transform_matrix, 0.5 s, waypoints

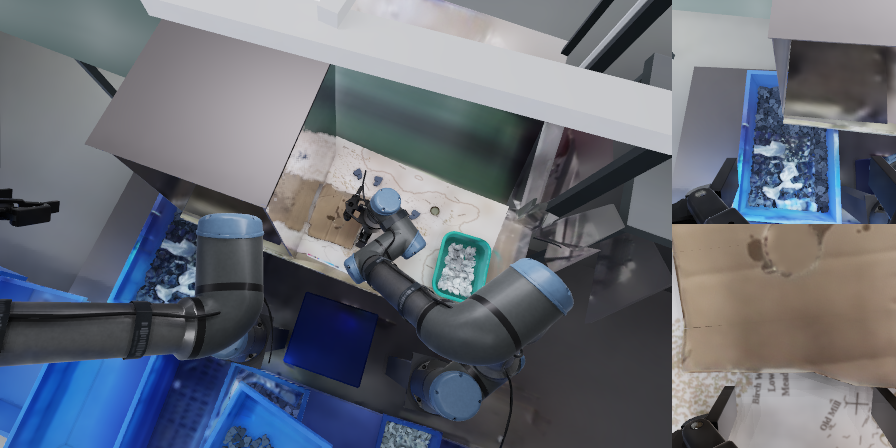R 425 4 12, -3 11 -99, 98 -21 -5, 88. L 170 612 606, 47 1 -88, -1 -100 -2, 87. Camera 67 20 1260, 28 7 -96, 24 -97 0
right matrix: 0.213 0.977 -0.025 0.425 0.972 -0.209 0.111 0.004 0.103 -0.048 -0.994 0.012; gripper: 0.088
left matrix: 0.883 -0.009 0.469 0.170 -0.016 -1.000 0.010 0.612 0.469 -0.017 -0.883 0.606; gripper: 0.087

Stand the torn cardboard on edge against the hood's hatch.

right matrix: 0.101 0.994 0.049 0.428 0.874 -0.112 0.473 0.025 0.475 -0.005 -0.880 0.054; gripper: 0.087
left matrix: 0.883 -0.009 0.469 0.171 -0.016 -1.000 0.011 0.612 0.469 -0.017 -0.883 0.606; gripper: 0.088
